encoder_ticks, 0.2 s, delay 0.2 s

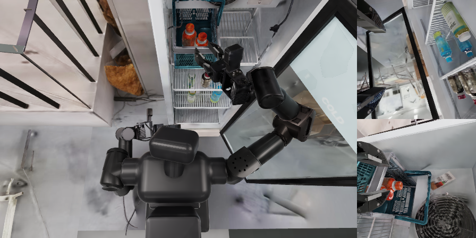R joints -82 -58 28 -129 -139 50 -68, 453 -115 747, 88 41 -24, 43 -90 0, 53. L joints 12 8 5 -120 66 82 -15, 291 -24 225, 19 -93 -31, -26 -35 90, 106. Camera -35 -16 1344, 32 0 -95, -1 -100 0
1119,1391,2368,582,464,2618,1279,53,2187,2142,2101,684,2804,2977,1880,106

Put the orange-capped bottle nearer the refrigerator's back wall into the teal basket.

1119,1382,2362,577,448,2623,1284,53,2187,2142,2101,684,2804,2977,1880,106
